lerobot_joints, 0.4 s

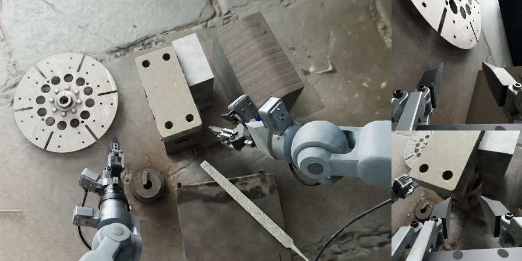R joints -19 32 -56 116 83 -16 30, 421 -76 258, 51 42 -75, 48 -86 -16, 39. L joints 54 -60 30 -64 -120 -28 12, 496 176 51, 88 -14 -45, 36 -43 83, 49. Camera 141 58 1331, 25 -7 -97, -28 -96 0
{"right_j1.pos": -19.5, "right_j2.pos": 32.4, "right_j3.pos": -56.0, "right_j4.pos": 115.9, "right_j5.pos": 83.0, "right_j6.pos": -16.4, "right_j7.pos": 29.8, "right_grip.pos": 39, "left_j1.pos": 54.1, "left_j2.pos": -60.1, "left_j3.pos": 29.6, "left_j4.pos": -63.8, "left_j5.pos": -119.8, "left_j6.pos": -27.8, "left_j7.pos": 12.4, "left_grip.pos": 49}

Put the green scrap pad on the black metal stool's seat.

{"right_j1.pos": -20.8, "right_j2.pos": 27.2, "right_j3.pos": -59.1, "right_j4.pos": 115.2, "right_j5.pos": 77.0, "right_j6.pos": -15.9, "right_j7.pos": 22.9, "right_grip.pos": 46, "left_j1.pos": 53.1, "left_j2.pos": -54.1, "left_j3.pos": 33.0, "left_j4.pos": -71.5, "left_j5.pos": -108.9, "left_j6.pos": -25.7, "left_j7.pos": 1.4, "left_grip.pos": 32}
